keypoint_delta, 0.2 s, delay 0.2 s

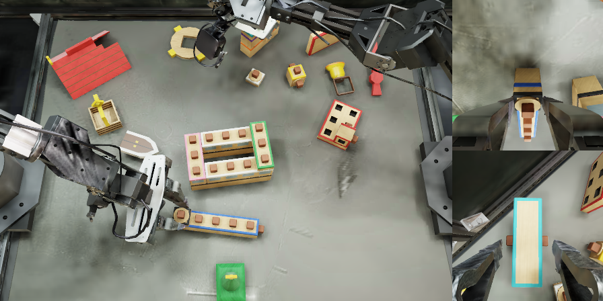R 69 757 613, 35 87 35, 73 -1 -69, 54. L -83 793 200, 41 91 -4, 12 -1 99, 30. Camera 839, 0 92 38, 100 0 0

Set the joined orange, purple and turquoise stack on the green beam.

R504503503497499504503500497 L498505500489504473497503533
